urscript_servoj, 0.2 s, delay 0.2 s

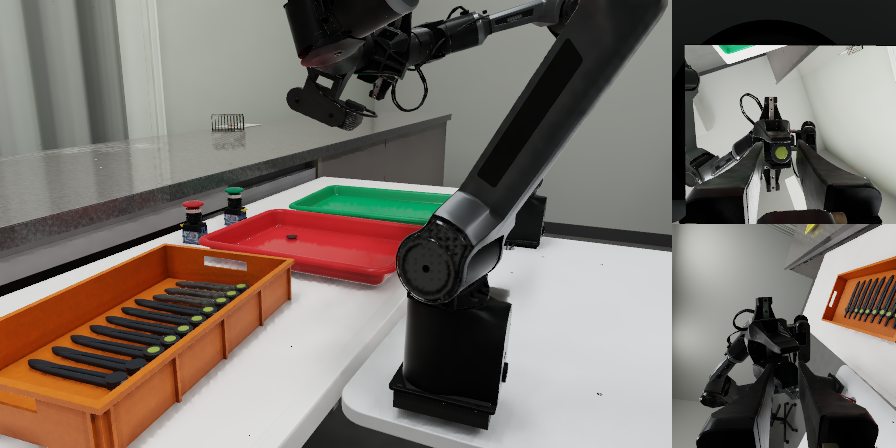R joints 24 71 -48 92 60 -33, 190 1 319, 9 99 -13, 35 -16 -93, 20. L joints -14 65 -37 -89 62 -54, 187 37 311, 17 -97 -18, 93 10 36, 31. Camera -89 745 293, 39 -88 -27, -91 -41 0
servoj([0.4154, 1.2353, -0.8380, 1.6084, 1.0387, -0.5806]) # right
rq_move(205) # right
servoj([-0.2427, 1.1260, -0.6502, -1.5527, 1.0891, -0.9401]) # left
rq_move(175) # left

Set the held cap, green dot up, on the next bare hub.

rq_move(217) # right
servoj([-0.2422, 1.1339, -0.6497, -1.5796, 1.1008, -0.9427]) # left
rq_move(173) # left
